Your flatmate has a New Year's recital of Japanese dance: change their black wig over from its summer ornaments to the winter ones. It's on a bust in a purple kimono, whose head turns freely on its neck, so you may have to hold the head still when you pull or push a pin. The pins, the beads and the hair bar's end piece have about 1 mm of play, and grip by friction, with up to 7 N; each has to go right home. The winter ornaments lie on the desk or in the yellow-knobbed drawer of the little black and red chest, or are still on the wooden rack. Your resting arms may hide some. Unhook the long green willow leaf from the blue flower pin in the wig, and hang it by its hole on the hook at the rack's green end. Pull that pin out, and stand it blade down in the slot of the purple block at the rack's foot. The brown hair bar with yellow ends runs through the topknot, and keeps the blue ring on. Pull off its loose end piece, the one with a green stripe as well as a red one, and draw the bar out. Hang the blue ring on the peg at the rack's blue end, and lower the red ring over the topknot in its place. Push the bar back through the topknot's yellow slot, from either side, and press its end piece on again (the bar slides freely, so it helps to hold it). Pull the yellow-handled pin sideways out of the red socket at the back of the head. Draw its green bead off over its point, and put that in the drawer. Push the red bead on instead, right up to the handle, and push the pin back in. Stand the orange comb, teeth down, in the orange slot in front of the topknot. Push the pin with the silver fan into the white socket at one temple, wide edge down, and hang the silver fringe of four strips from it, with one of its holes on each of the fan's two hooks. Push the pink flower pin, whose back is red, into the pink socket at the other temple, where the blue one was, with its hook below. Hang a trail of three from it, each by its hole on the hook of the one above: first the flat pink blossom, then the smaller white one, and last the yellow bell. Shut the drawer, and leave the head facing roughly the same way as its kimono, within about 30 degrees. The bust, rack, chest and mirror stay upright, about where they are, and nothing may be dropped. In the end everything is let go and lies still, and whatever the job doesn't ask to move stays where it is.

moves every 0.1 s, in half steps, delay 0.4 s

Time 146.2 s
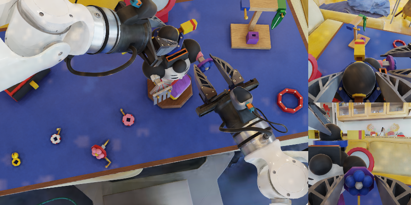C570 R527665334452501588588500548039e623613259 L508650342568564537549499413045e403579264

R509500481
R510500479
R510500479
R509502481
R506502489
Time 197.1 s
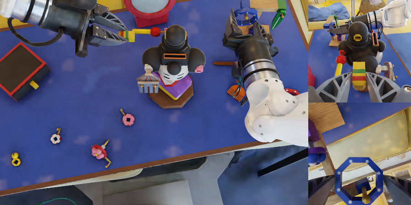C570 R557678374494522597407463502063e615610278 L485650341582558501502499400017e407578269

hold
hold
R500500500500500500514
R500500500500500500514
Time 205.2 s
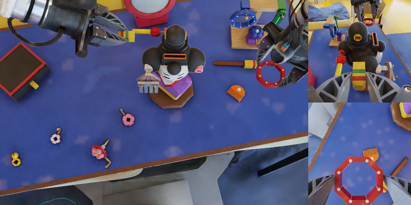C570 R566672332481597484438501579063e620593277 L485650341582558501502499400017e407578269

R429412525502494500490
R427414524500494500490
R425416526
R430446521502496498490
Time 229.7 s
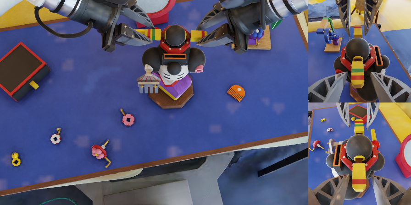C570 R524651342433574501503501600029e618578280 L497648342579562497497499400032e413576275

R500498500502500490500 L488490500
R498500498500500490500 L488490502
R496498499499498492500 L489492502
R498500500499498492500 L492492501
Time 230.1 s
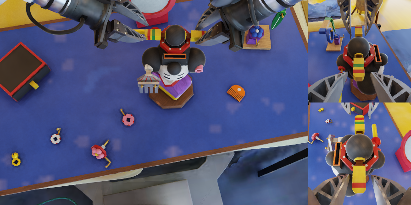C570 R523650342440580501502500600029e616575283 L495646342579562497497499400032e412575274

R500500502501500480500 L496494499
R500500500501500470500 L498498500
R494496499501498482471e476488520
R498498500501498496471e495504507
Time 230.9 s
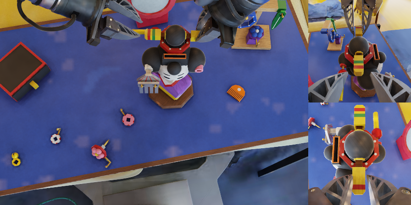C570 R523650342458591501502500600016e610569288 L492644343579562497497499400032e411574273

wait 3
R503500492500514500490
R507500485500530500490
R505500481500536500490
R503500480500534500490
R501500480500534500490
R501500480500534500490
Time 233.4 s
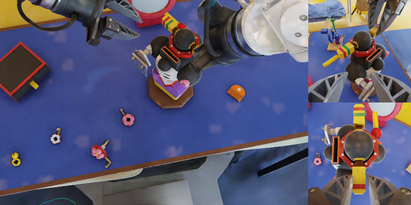C570 R524650331472591530574501567017e616568280 L492644342579562497497499400032e411574273

R502500500500500500517 L461528469497476493500
R500500500500500500513 L459530465497476495500
L466528462499478494508
L462530459499474492508
L466530462497478493500
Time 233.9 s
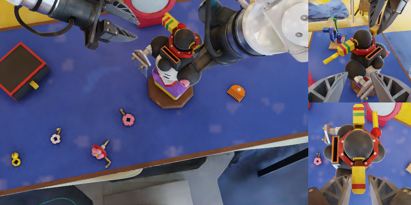C570 R524650331472591530574501567025e616568280 L489645341580560502504498400032e407575269

R502490498e499484496 L475532457497478493500
R505482495e502482488 L475538455499474494500
R505482495 L479538456497478495500
R503474492502496500505 L487536455497480493500
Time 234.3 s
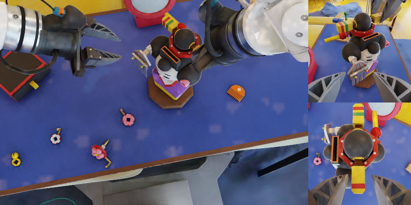C570 R524650331472591530574501567032e616568279 L480652334581556516522497403039e397579253

R503464492504492503505 L487540453497476491500
R501462494505492505500 L488542451497478493500
R493474505507486507509 L490540452497478493505
R484480512508478511509 L488542451497474491505
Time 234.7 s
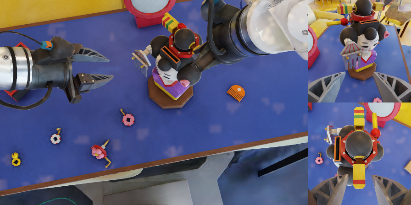C570 R525647329472591530574501568033e617566278 L475659326579553530538494408039e392583238

R488486512507480509505 L490540452497476493500
R489498516505486507506 L490540452497476493500
R488508524505490507505e498494502 L488542451499474492500
R492512523503492505500e495490503 L490542452497478493500
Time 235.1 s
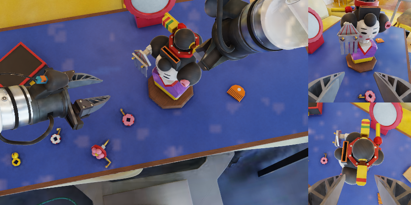C570 R524640329465588531566501575042e620568274 L472667317576549543554491416042e390587224

R494512523504492503505 L490542452497478493500
R490512527505490505505 L486544451497474493500
R492514521503490505500 L488546449495476493500
R498508510 L490542452497478493505
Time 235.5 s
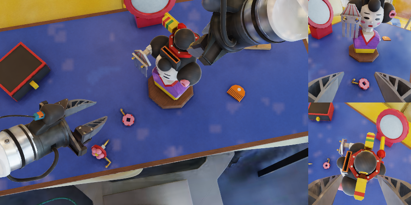C570 R521640333456585530558501582048e621570273 L469676307569546556568487428044e391590212

R502504502 L488544451497478493505
Re496482499 L488544451495480495500
Re494480499 L495528469496488497500
L498522475498490498500
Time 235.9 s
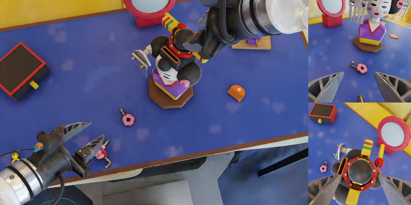C570 R519642337452582530552500586053e620570274 L466684298560543567579483441045e392590208

L493522479498490498500
L496526473496492497500
L496514487e498508534
L500512488498496500500
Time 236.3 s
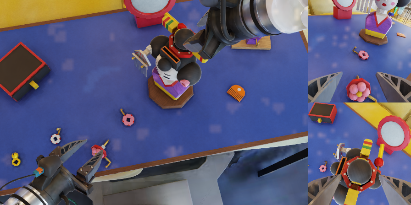C570 R519642337452582530552500586053e620568274 L463690291552542574585479452048e391591213

Re494480499 L495510491500494500500
Re494480499 L500512486500496498500
L498512488500496498500
L498512489498496500500e502512502
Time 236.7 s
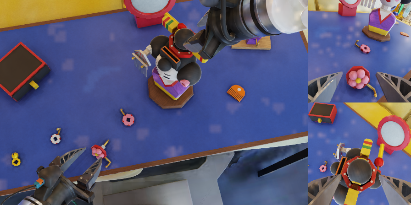C570 R519642337452582530552500585053e620568274 L462694287548542577588477458048e391592221

L497510491500496500500e501512496
L496504497
L500502500
Re496486499
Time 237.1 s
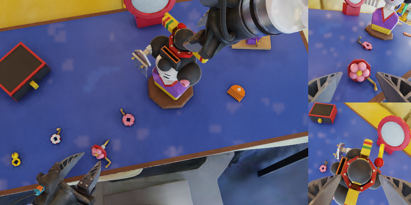C570 R519642337452582530552500586053e619566274 L462696285546542579589476461048e391595226

Re496488499
hold
hold
hold
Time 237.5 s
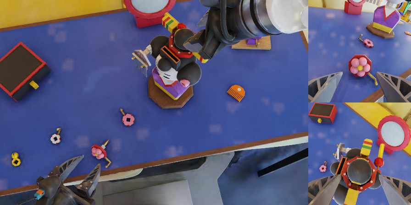C570 R519642337451582529552500586053e619565274 L461697283544542579590476463048e391596225

hold
hold
hold
R491512505 L506508511500498500500
R487524508 L513512520500496500500
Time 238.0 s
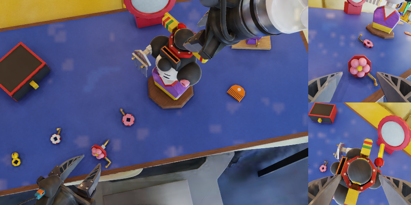C570 R519642337452582529552500586053e619564274 L461697284544542579590476463048e391596225

R491526505500502498500 L513508518
R493520505 L510508514
R491518503 L506508513
R493516503 L508506511e501512494
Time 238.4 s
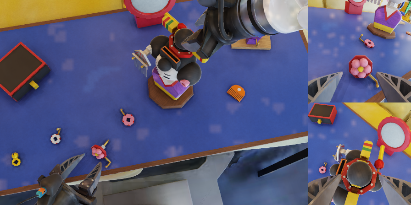C570 R518643338451582530552500586053e618563275 L462698285543542580590476464048e391597228

R497510504 L503504507e501510484
R497508504 L501504508
R493510505 L502506511
R493514505 L506506511
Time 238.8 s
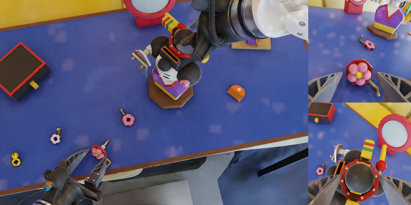C570 R516647339452582530552499585053e615563278 L465699288543541580590476464048e392600232

R495510503 L503506509
R498504502500500500460 L502504502500500500460e500508490
R500502500500500500460 L500502500500498500460e500506486
R500502500500500500460 L498500500500498500461
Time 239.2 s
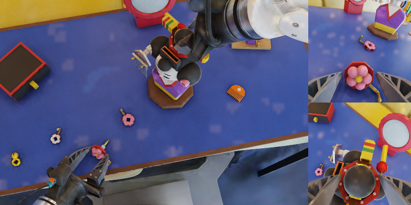C570 R515649340452582530552499585053e614563280 L465700290543541580590476464048e392601231

R500500500500500500460 L498500500500500500461
R500500500500500500460 L498500500500500500461
hold
hold
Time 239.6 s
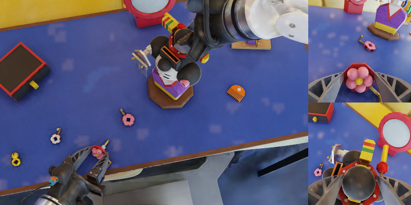C570 R515650340452582530553499585045e614563281 L466701291543541580590476464040e392602231

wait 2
L502478500
L504454503502502500490
L524448512515508507490
L541456523524512514490
L551466525526516514490
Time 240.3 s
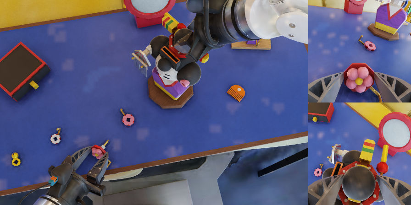C570 R515650340452582530553499585045e614563281 L465700291543541580590476465040e392602230

L551472525528516515490
L549478524528516515490
L549476524526516514490
L546476526526514516490
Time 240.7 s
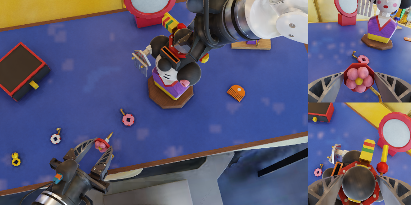C570 R515650340452582530553499585045e614563281 L470691294545535582589487457040e392600228

L548476526528514517490
L549476524528516515490
L547476524528516515490
L546476526528514517490
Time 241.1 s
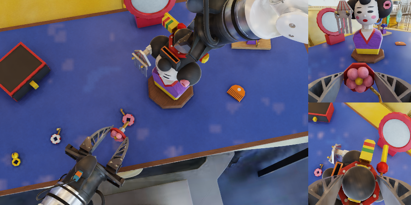C570 R515650340452582530553499585045e614563281 L480686299551524583584508446039e394605235

L548474526528514517490
L530484517517510509490
L524486516513508506490
L530484515516510511490
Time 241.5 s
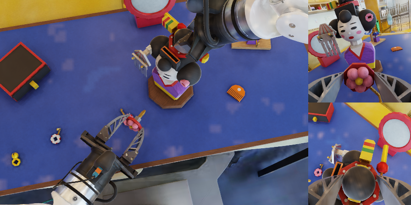C570 R515650340452582530553499585045e614563281 L490681304557514581575529441039e396610241

L532480515519510509490
L519490509509506506490
L513494508507504505490
L517490509509506506490
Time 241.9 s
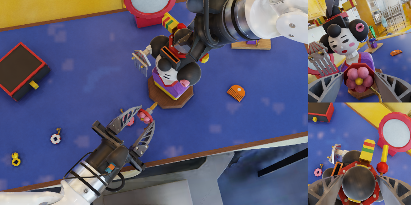C570 R515650340452582530553499585045e614563281 L496678308562508578568543441039e398612245

L517490509510506504490
L515492507510504504490
L515492507507504505490
L515492507508504503490
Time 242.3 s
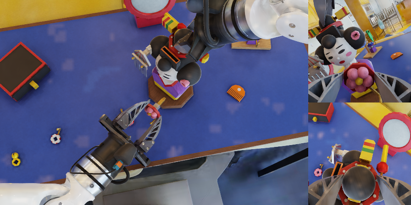C570 R515650340452582530553499585045e614563281 L500676310565505575563551442039e399612248

L515490507508506503490
L510496504504504503490
L504496503
L504498501
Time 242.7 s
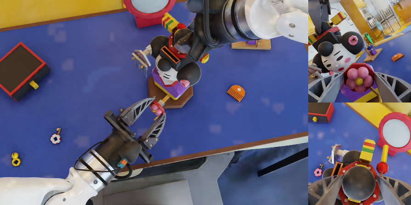C570 R515650340452582530553499585045e614563281 L503674312567503574560557443039e400613250

hold
hold
hold
hold
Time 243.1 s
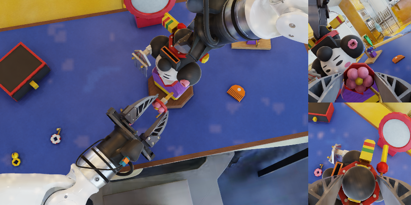C570 R515650340452582530553499585045e614563281 L504673312569502572558559443039e400612250

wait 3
L501480494507502505490
L502460488515506509490
L507458495516508511490
L513464506516506513490
L507478507509504506490
L500492502
hold
hold
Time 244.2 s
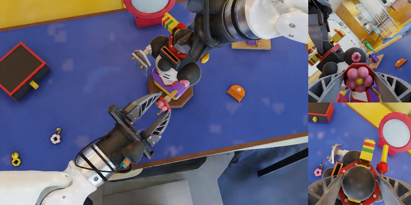C570 R515650340452582530553499585045e614563281 L506666311572500569551568447039e399609249

hold
L503502505
L509502510
L510502512
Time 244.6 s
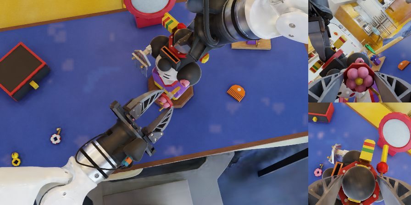C570 R515650340452582530553499585045e614563281 L507664312573499568549570448039e399608250

L511502510
L511500510
L511500510
L507500507
L504500503
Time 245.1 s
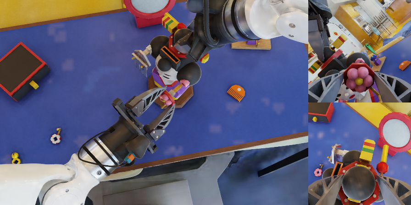C570 R515650340452582530553499585045e614563281 L508664314573499568549570448039e399609251

hold
hold
hold
L506502503
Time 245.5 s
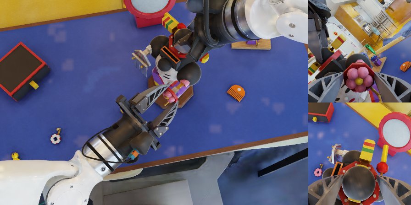C570 R515650340452582530553499585045e614563281 L509664315573499568549570448039e400609253

L509502508502498500490
L509500510
L509500510
L509500510
L511500510
L511500510
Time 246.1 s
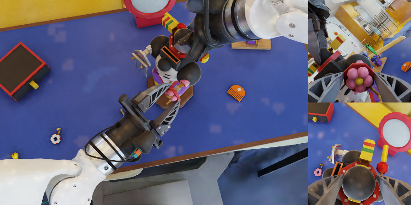C570 R515650340452582530553499585045e614563281 L511665316573499569549571449039e401610254

L511500510
L505500507
L501500504
R499500496
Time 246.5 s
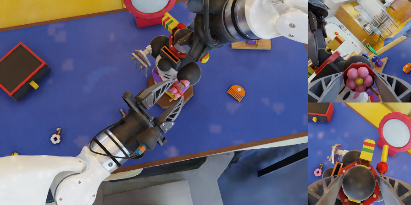C570 R515650340452582531553499585045e614563281 L513665318572499569550570449039e402611256

R499500496
R496500497
R496500497
hold
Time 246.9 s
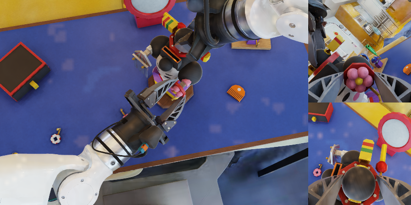C570 R515650341452582531553499585045e614563281 L514665319572499569550570449039e403612256

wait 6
L505500507500496502490
L509500508500492502490
R499500496 L505500507500494500490
R497500493 L501500504
R497500493 L499500504
R495500493 L499498504
R495500493 L499498504
R495500493 L499500504
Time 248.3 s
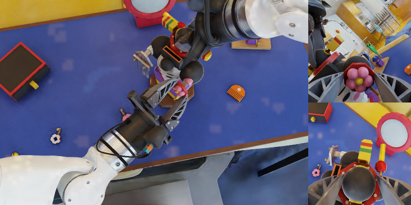C570 R515650341453582531553498585045e614563281 L515665319570499571551570451039e404613257

R495500493 L499500504
R495500493 L499500504
R495500493 L499500504
R495500493 L499500504
R495500493 L499500504
R495500493 L499500504
R495500493 L499498504
R495500493 L496500501
R495500493 L494500499
R495500493 L494500499500498502514
R497502493 L496500499500498500511
L496500501500500500509
R503500507
R505500509
R505500509
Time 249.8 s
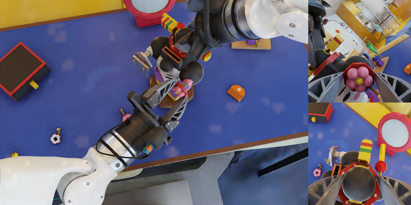C570 R515650340452582530553499585045e614563281 L514665319570499571551571451045e404613257

R505500507502500498514 L491500490
R503500505502500500510 L483500481
R502500502500500500508 L470504471499500504500
L461506465496502510500
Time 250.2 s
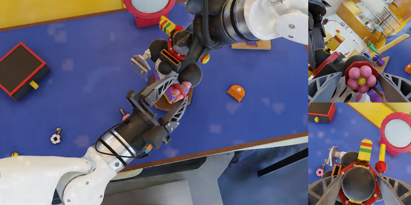C570 R514650340452582530552500585045e614563281 L514665319570499571551571451049e403612256

R507490495 L466514474492506521500
R512478490 L474516488491508531500
R526470478500502498500 L479514494491510533500
R540468464498502498500 L481514495491510533500
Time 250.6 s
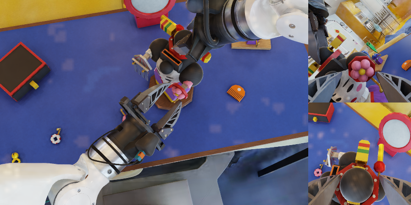C570 R515650340452582530552499585053e614563280 L510665314570501571549572450049e400610252

R544482453495502495500 L484510497491508527496
R545496451495504493500 L488508498494506521500
R545504449493504493500 L488510498495506519500
R528502466497502495500 L494506499496504513500
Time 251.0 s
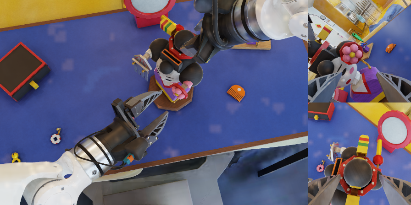C570 R519646337454583530553499585053e618564275 L504670311572522565528577442049e395600245

R527520484493504491500 L494504501496504513500
R542540489488506486500 L490510498495506519500
R550550490487506484500 L488510500494506521500
R542554505487508484495e475454526 L490510500494506521500e502478512
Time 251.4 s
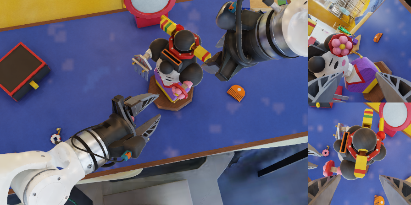C570 R529646327459587527555500583053e624570266 L502672311571537560513577438046e393595241

R533558520487508484495e456432547 L491510503494506521500e503478517
R538560529487508482500 L494514499494508521500
R524540516492506489500 L496506499496504513500
R522542514491504490500 L496504501496504513500
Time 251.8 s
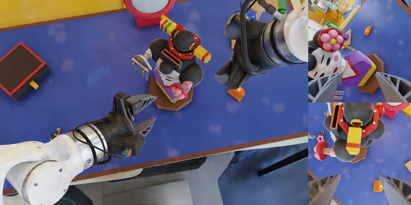C570 R537654325469593521559501581053e624570267 L499675310567549556499575434046e392592241

R525554520490506486500e447468552 L494510501495506517500
R531562523488508484500e435468560 L493510503495508519500
R524540514492504489500 L498506502496504513500
R521544508493504493500 L497504504498504514500
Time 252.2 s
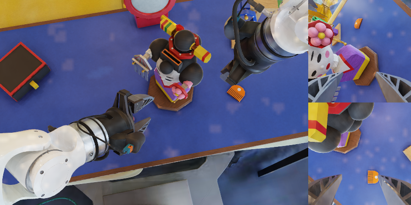C570 R543664329479597515562501578049e615560276 L497678310561561551487571431046e393588244

R523558506491504490500 L494510499495506519500
R528568505490506488500e452510547 L494510501494508521500
R517542505493504493500e460500532 L498506502498506512500
R520544499495502493494 L495506503498504512500
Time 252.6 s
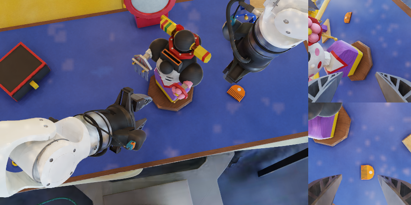C570 R548674332489599509566501576049e606556286 L496680310555570546476566429046e395586248

R522558500493504493494 L489512502495506519500
R528568492491504490500 L491512505494508521500
R516544499495504493500 L495506505496504513500
R506518499 L491510505495506519500e529474543
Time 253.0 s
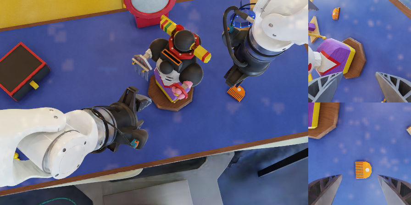C570 R552685333495600504568500574048e599558293 L494682310548577542465560428046e397583254

L485518504493508531500
L485520504492510535495
L487520504491512533495
Re489488502 L485518508491510533500
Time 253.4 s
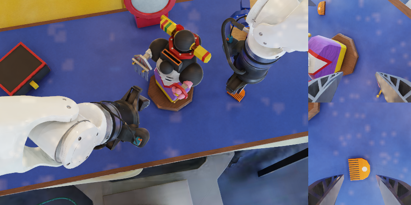C570 R556696332500600499570500572044e595563298 L492685310538585536455552427046e401580262

Re488486502 L485518508491510533500
R504498503 L493510505495506519500
L493508507497504516500
L489512502494506521500
